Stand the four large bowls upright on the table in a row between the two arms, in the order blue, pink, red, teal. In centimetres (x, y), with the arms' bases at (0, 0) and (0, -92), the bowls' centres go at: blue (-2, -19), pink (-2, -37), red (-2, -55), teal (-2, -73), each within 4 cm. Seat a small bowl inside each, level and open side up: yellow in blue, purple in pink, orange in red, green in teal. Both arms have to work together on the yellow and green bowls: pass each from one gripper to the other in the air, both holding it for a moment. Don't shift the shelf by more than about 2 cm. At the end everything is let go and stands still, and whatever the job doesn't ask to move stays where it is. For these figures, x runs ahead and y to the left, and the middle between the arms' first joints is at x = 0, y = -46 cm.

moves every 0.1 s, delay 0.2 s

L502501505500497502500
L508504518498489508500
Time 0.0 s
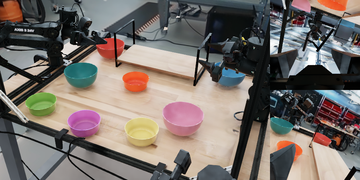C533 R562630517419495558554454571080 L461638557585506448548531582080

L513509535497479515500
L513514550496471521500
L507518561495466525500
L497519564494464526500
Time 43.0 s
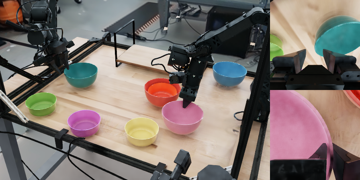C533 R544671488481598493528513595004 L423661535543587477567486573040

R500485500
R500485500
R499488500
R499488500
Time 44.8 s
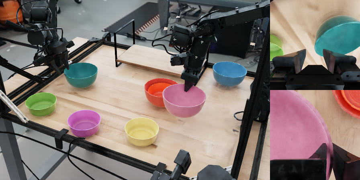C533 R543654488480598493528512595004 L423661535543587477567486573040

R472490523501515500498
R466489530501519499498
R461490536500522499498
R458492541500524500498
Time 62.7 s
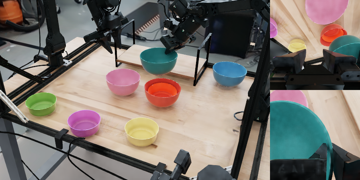C533 R536641534452584527564512576003 L479629517541586470573489567040

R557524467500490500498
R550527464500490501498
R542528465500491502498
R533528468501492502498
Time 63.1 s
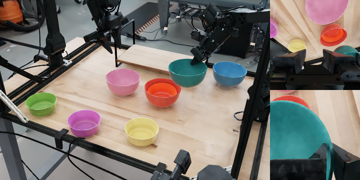C533 R560649522449584519553513584003 L479629517541586470573489567040

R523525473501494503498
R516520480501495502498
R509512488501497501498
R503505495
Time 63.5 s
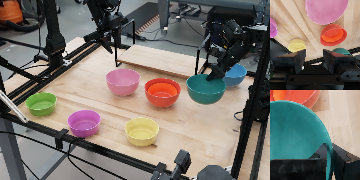C533 R570659511444581515545514588003 L479629517541586470573489567040

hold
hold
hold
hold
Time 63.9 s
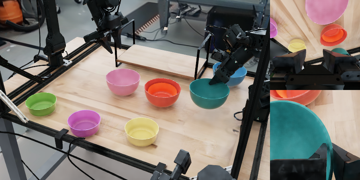C533 R571660510443581515543514589003 L479629517541586470573489567040

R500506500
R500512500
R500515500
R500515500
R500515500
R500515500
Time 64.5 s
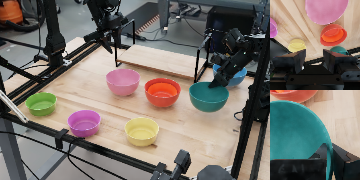C533 R571665509443581515543514589003 L479629517541586470573489567040

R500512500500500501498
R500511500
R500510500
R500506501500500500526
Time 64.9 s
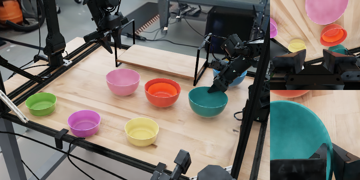C533 R571670509443581515543514589003 L479629517541586470573489567040

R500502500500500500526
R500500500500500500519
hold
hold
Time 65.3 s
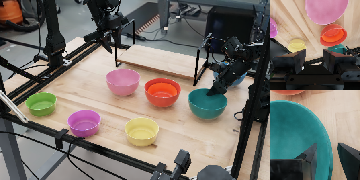C533 R571672509442580515543514589028 L479629517541586470573489567040

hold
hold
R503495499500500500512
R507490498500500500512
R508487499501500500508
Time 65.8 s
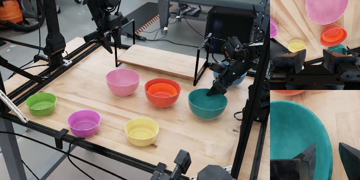C533 R571671509443580515544514589032 L479629517541586470573489567040

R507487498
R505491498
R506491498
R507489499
